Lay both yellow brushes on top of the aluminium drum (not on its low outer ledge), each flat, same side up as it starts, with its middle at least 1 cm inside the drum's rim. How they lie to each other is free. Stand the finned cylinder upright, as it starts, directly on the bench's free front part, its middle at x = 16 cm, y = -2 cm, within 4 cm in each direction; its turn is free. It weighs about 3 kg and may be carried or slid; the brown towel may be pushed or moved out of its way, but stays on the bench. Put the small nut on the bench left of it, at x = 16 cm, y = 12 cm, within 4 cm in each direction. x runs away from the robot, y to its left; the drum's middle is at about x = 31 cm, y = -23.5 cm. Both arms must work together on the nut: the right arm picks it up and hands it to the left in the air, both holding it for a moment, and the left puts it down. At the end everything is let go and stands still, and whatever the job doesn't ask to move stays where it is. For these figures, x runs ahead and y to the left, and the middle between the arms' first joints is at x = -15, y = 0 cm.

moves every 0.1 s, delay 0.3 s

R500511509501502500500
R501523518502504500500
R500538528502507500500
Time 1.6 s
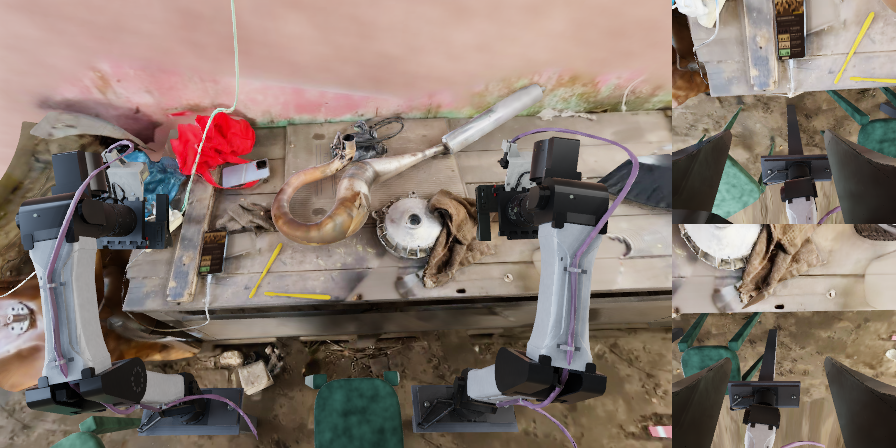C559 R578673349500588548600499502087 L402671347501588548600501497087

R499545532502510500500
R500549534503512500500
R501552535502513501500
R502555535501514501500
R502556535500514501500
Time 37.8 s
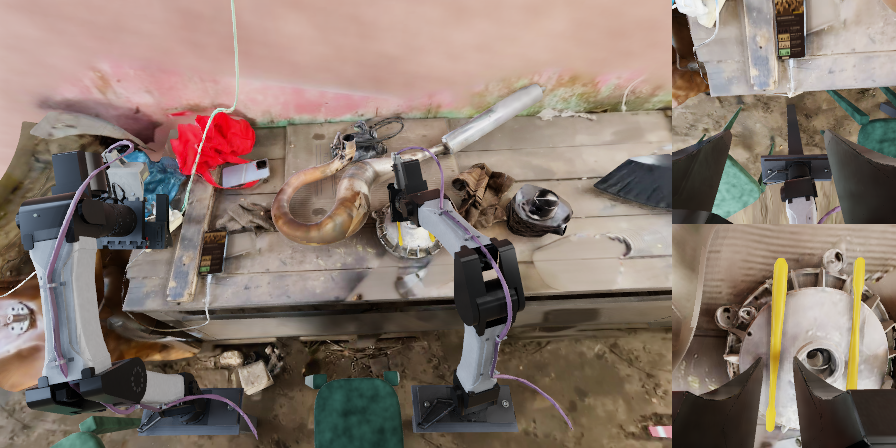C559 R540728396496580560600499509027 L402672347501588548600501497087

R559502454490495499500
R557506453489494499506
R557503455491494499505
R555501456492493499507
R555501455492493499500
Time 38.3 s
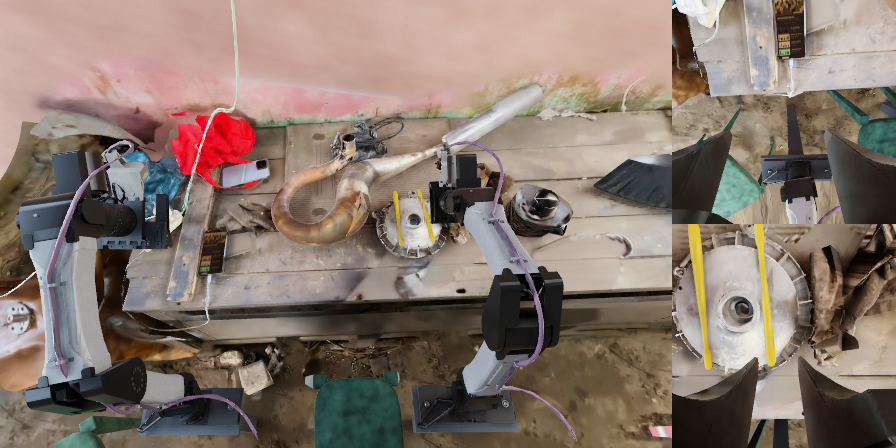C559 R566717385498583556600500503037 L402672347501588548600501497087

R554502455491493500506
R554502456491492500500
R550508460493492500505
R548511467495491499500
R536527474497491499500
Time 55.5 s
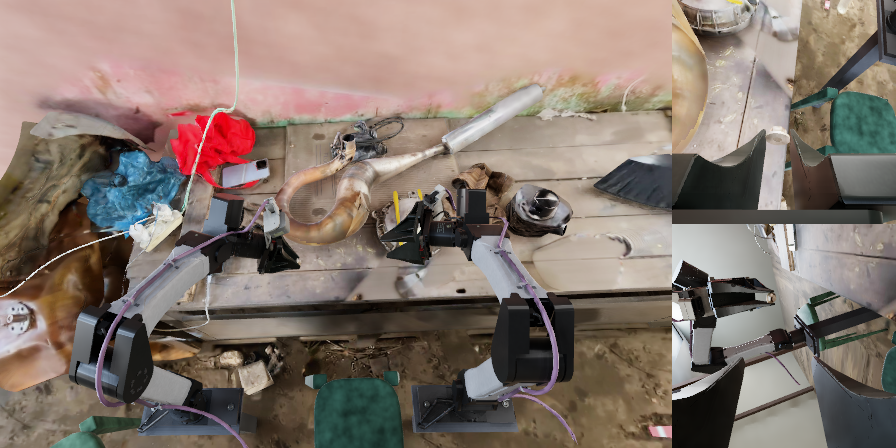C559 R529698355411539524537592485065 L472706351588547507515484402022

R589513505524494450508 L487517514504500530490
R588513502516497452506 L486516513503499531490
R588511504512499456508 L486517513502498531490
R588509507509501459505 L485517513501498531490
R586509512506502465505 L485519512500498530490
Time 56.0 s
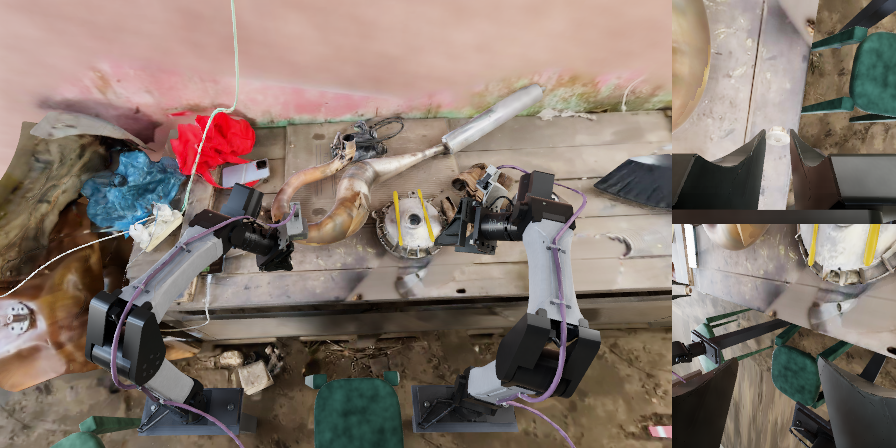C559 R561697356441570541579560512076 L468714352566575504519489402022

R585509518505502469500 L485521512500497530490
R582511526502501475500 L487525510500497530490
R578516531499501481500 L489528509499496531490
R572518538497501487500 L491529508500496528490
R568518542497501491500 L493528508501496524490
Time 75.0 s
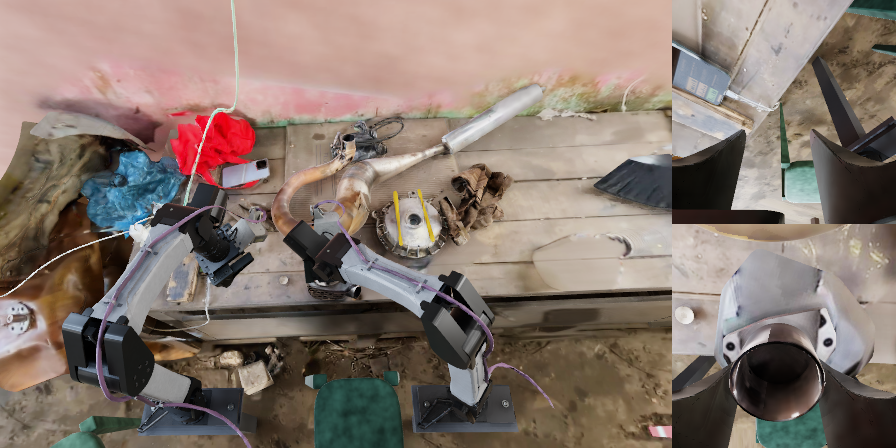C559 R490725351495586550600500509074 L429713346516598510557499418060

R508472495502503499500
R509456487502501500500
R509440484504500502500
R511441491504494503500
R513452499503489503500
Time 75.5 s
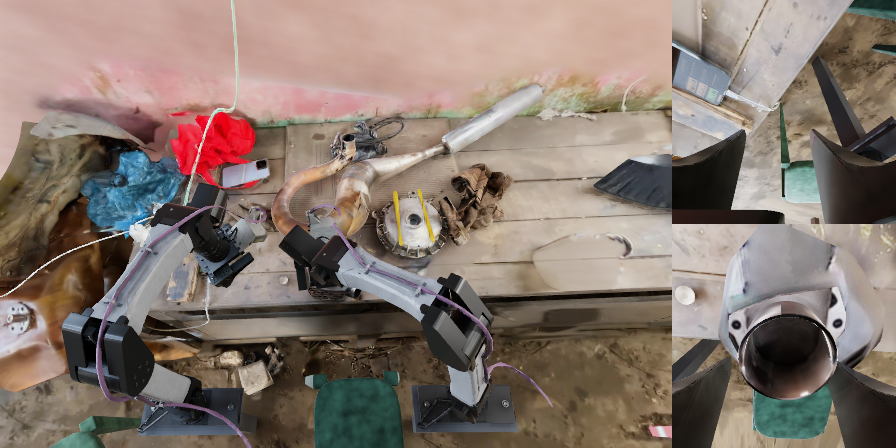C559 R490724346496589546599498512086 L429713346516598510557499418060

R519467503501484500500
R522476503499480497500
R524477504499479497500
R524476504499479497500
R521478504499482497500
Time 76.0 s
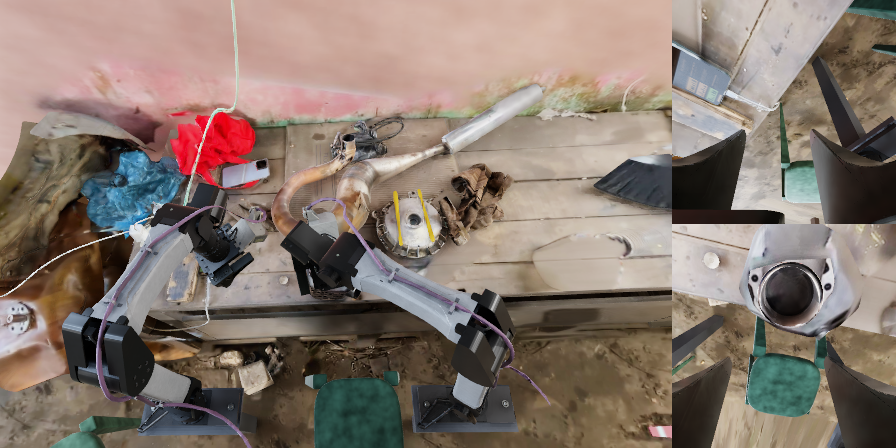C559 R491707339487588545597502526086 L429713346516598510557499418060

R518479505500485498500
R513484507501490499500
R511487508502495500500
R510488508
R511489508
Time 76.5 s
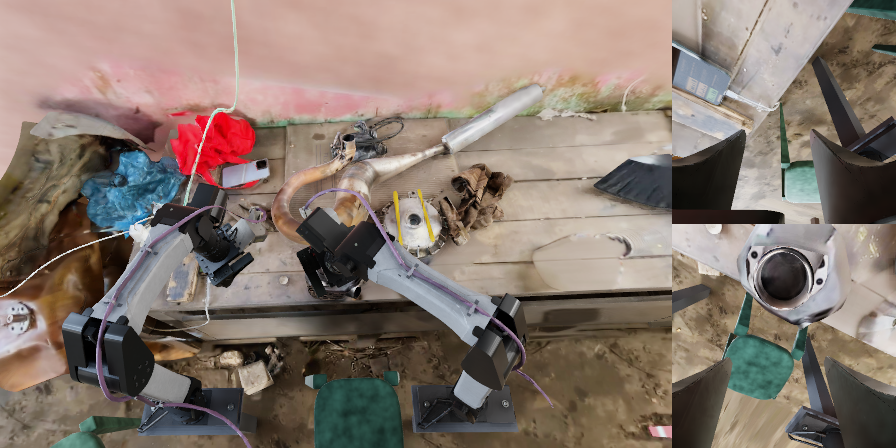C559 R496703338480591536588501548086 L429713346516598510557499418060

R511489509503502500500
R511489509503502500500
R509490508503502500500
R505493505
R503498503
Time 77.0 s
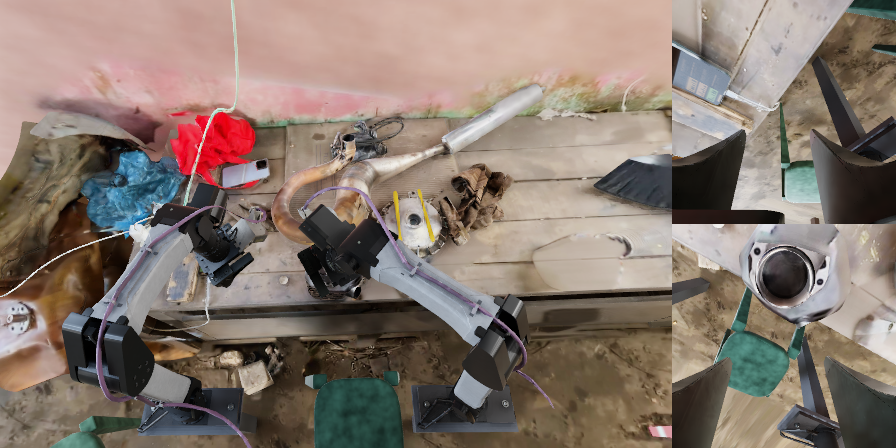C559 R497702339478591535586501551086 L429713346516598510557499418060

R503501503
R502501502
R502501502
hold
hold
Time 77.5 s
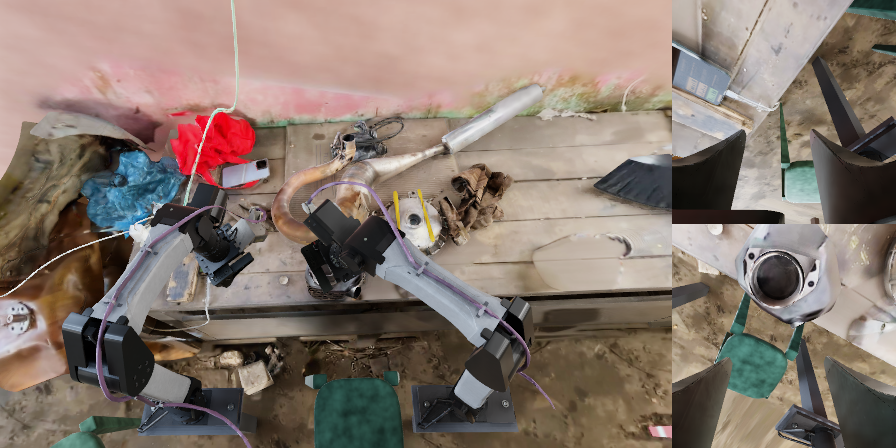C559 R498699340478590537586501551086 L429713346516598510557499418060

hold
hold
hold
hold
hold
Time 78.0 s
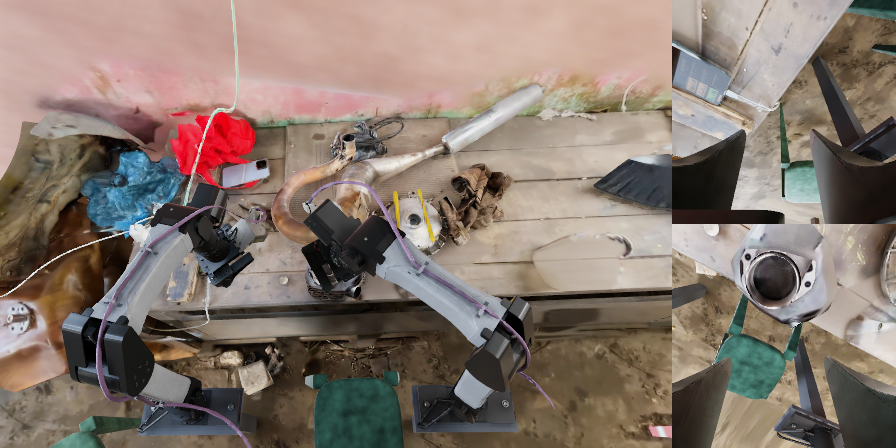C559 R499699340479590538586500550086 L429713346516598510557499418060

hold
hold
hold
hold
hold
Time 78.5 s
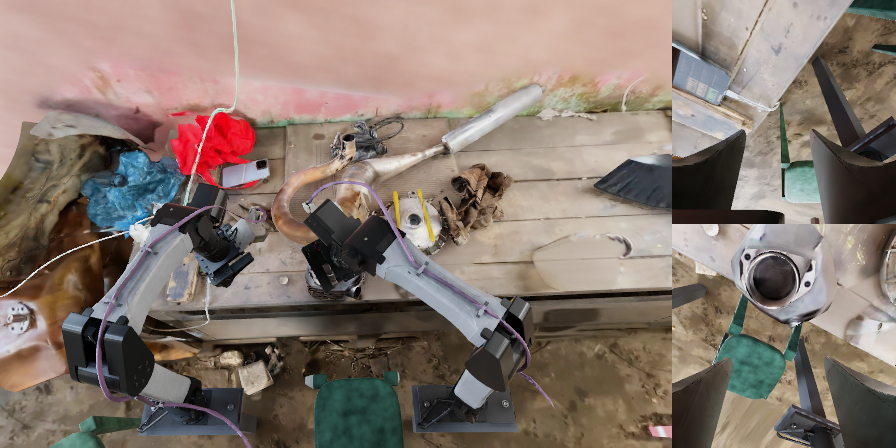C559 R499699340479590538586499550086 L429713346516598510557499418060

hold
hold
hold
hold
hold
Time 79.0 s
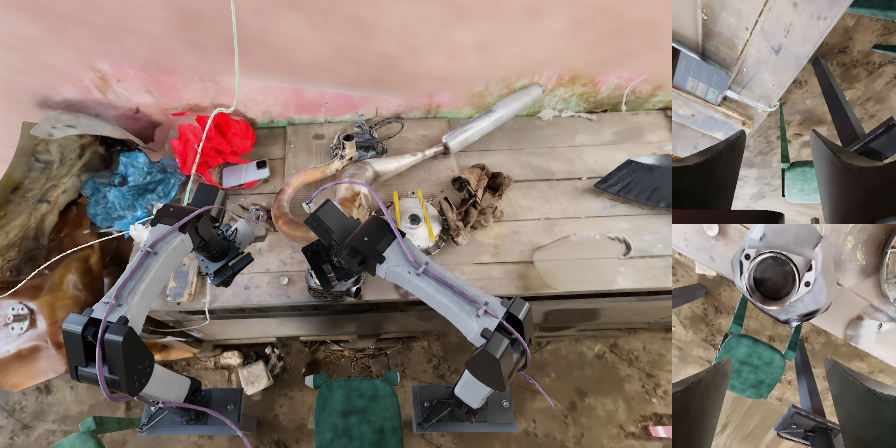C559 R499699340479590538586499550086 L429713346516598510557499418060

done
